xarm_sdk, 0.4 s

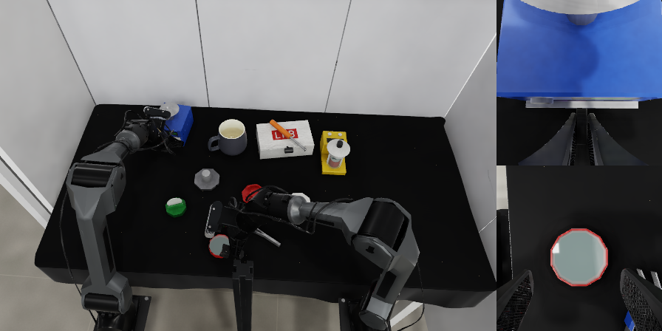R 165 46 56, 4 41 -91, 100 -10 0, 74. L 498 258 28, 49 -8 -87, -17 -99 0, 8. Camera -243 -19 961, 58 1 -81, 2 -100 0
right.set_servo_cartesian([165.0, 46.4, 56.2, -179.9, -24.3, 84.4])
right.set_gripper_position(630)
left.set_servo_cartesian([498.3, 257.6, 27.7, -179.7, -30.1, -10.0])
left.set_gripper_position(66)

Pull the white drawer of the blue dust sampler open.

right.set_gripper_position(640)
left.set_servo_cartesian([457.9, 266.0, 25.9, -179.6, -30.1, -10.1])
left.set_gripper_position(0)
